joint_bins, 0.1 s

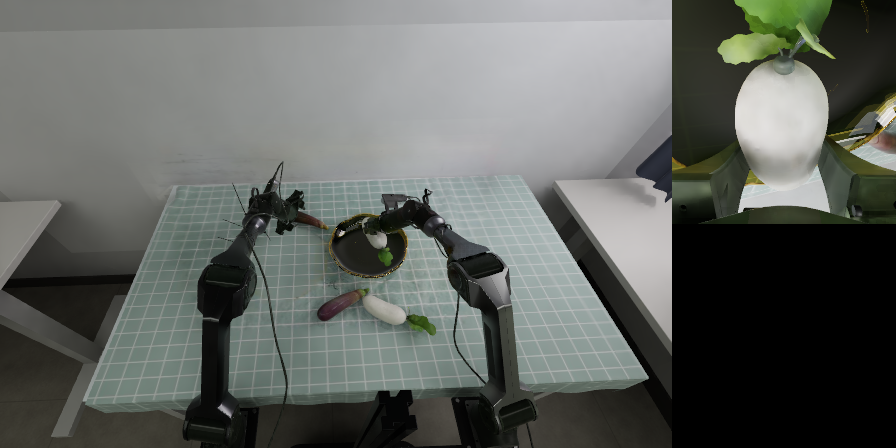R joints 14 133 -106 29 40 -16, 538 -94 58, 41 41 -82, -29 91 31, 51. L joints -11 133 -114 -18 42 -56, 579 154 91, 52 -28 -80, -66 47 -59, 51. Camera -99 53 855, 64 -2 -77, -4 -100 0

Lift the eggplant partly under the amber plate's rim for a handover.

128 128 128 128 128 128 119 128 132 120 133 131 119 134
